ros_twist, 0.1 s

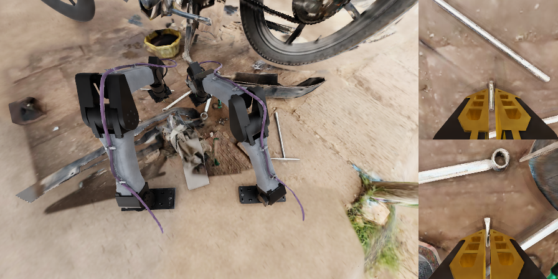R 495 37 14, 29 18 -94, 53 -85 0, 3. L 523 243 15, 29 18 -94, 51 -86 0, 6. Camera 60 3 589, 33 -3 -94, -4 -100 2

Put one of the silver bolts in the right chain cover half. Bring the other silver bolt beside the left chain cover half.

right_twist: {linear: {x: 0.000, y: -0.001, z: 0.173}, angular: {x: 0.00, y: 0.00, z: 0.00}}
right_gripper: {position: 0.000}
left_twist: {linear: {x: -0.009, y: 0.000, z: 0.071}, angular: {x: 0.00, y: 0.08, z: 0.00}}
left_gripper: {position: 0.000}
